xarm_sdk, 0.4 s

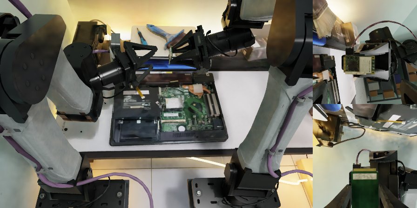R 336 -49 154, 1 93 -36, -98 -6 -19, 29. L 312 18 165, 48 -87 -2, -18 -12 98, 76. Camera -82 16 563, 54 -2 -84, -2 -100 1
right.set_servo_cartesian([336.5, -49.0, 154.5, -151.9, 65.7, -60.3])
right.set_gripper_position(275)
left.set_servo_cartesian([312.0, 18.1, 164.6, 91.4, -12.4, 28.6])
left.set_gripper_position(724)

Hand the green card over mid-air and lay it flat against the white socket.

right.set_servo_cartesian([335.2, -45.5, 163.1, -146.5, 67.5, -55.7])
right.set_gripper_position(237)
left.set_servo_cartesian([309.3, 17.2, 166.7, 90.5, -13.1, 28.3])
left.set_gripper_position(714)
